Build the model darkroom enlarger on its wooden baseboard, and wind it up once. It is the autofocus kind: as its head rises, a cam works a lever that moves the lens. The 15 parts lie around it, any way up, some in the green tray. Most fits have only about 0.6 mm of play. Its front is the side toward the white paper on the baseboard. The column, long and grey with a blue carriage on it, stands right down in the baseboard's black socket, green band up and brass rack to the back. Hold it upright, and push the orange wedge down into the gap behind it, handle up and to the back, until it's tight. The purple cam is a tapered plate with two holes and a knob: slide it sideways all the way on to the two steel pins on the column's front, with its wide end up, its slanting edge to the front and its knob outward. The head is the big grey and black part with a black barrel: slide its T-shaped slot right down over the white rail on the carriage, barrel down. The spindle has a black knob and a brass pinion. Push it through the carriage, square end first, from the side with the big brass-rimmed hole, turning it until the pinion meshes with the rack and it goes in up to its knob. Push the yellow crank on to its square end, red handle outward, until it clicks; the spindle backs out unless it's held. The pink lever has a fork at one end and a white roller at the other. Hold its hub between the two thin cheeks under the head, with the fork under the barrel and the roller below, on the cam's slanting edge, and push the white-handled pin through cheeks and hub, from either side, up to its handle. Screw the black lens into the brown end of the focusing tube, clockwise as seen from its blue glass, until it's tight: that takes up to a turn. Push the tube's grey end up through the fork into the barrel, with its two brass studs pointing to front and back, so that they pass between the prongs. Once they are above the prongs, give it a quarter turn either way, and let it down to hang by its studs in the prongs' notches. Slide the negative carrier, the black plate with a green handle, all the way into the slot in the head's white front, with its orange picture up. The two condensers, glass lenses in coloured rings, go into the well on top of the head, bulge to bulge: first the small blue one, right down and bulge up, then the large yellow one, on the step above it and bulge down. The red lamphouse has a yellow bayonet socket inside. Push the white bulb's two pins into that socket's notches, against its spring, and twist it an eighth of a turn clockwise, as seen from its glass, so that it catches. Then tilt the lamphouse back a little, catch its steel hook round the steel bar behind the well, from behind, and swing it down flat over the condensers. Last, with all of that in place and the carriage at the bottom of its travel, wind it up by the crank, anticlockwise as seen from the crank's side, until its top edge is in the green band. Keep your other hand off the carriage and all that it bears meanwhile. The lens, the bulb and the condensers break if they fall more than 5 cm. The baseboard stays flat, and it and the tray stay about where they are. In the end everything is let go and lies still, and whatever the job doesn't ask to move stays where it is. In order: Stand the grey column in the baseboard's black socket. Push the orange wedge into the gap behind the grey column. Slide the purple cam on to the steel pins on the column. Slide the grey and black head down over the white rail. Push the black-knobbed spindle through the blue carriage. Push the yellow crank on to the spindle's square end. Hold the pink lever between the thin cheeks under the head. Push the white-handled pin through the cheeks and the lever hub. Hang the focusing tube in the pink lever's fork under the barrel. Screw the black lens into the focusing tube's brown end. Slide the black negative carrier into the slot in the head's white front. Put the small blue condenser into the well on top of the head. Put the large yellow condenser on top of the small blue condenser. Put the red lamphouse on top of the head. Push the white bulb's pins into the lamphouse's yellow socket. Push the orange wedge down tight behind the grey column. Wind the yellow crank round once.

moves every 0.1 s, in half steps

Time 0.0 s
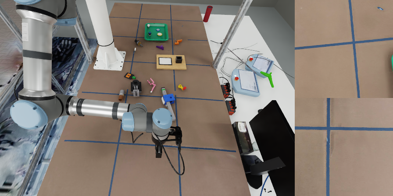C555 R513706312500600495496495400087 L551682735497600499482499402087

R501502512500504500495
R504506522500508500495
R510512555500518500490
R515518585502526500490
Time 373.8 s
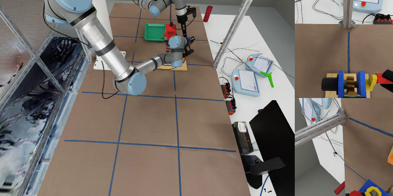C555 R584682509555550567429571505019 L575675525534594498494500400035

R470486501
R470490501
R468492501
R468494501
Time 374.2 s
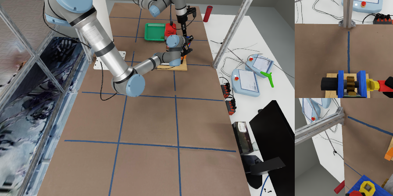C555 R581680509555550567429571505019 L575675525534594498494500400035

R470498501
R470500501
R472504501
R474506503
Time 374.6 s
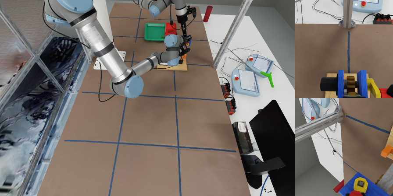C555 R578680510555550567429571505019 L575675525534594498494500400035

R478508502
R482508502
R486508502
R490506501
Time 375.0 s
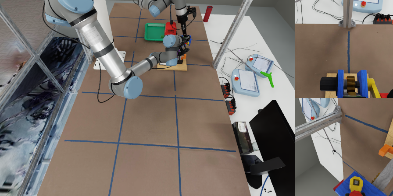C555 R576680510555550567430571505019 L575675525534594498494500400035

R492506501
R494506501
R494506501
R494506501
R496506500
R496504500
R496504500
R496504500
R496504500
R496504500
R496504500
R496504500
R496504500
R498502500
R498500502 L500502500500500500517
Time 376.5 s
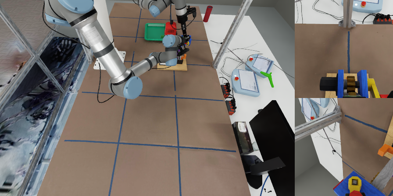C555 R575680510555550567430571505019 L575675525534594498494500400035

R500498502500500500490 L500502500500500500517
L498494500500500500517
L496486500500500500517
R500500502500500500519 L488466499500500500512
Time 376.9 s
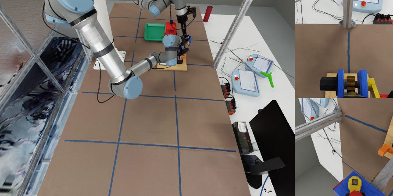C555 R575680510555550567430571505019 L575675526534594498494500400052

R500500500500500500519 L480444500
R496496496500500500519 L476428501
R491492491500500500519 L474414499
R477482476500500500518 L476422501
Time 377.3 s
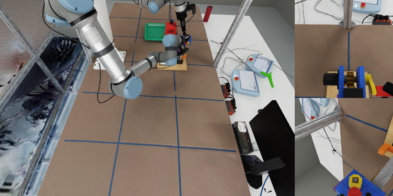C555 R575679510555550567430571505036 L572668526534594498494500400052

R467474459 L480434500
R460466446 L486452500
R457460438 L492468499
R462466444 L496480498
